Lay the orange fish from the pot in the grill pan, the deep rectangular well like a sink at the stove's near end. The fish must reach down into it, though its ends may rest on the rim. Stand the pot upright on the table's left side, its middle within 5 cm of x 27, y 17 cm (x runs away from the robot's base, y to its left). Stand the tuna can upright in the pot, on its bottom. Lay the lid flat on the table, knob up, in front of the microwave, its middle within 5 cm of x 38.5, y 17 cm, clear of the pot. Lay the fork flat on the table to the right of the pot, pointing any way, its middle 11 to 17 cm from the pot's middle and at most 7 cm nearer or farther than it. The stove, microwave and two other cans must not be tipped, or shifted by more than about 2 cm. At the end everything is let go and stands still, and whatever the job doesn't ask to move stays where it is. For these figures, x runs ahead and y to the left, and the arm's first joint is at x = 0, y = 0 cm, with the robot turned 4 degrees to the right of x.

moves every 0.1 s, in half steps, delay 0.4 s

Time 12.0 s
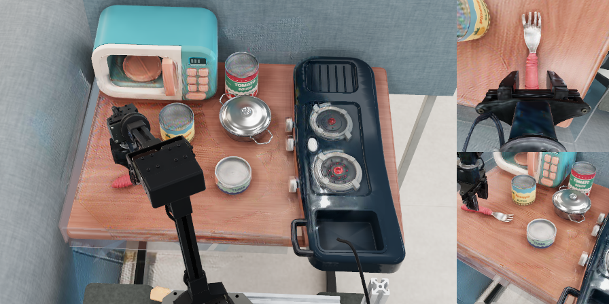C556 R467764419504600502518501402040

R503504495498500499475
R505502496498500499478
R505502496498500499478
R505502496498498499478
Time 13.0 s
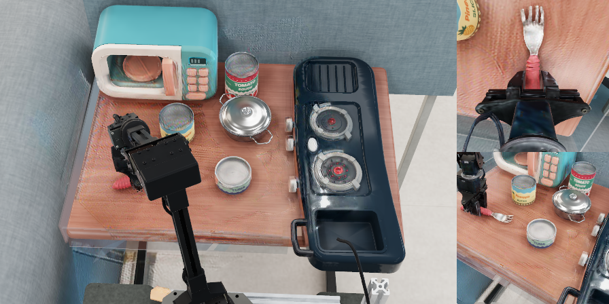C556 R467768417504600499517498402023

R497490505
R500492504
R500494504
R498496504
hold
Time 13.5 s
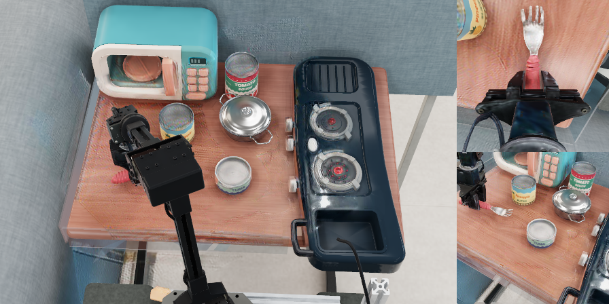C556 R467764418504600500517499401023

hold
hold
hold
R519500499500486500490
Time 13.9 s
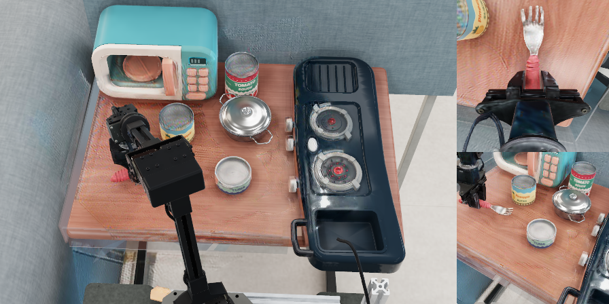C556 R467764418504600501517500401023

R537500499500472500490
R552500500500468500490
R568504504498470499490
R573508507498472499490
R570508505498478499490
R554508501500486500490
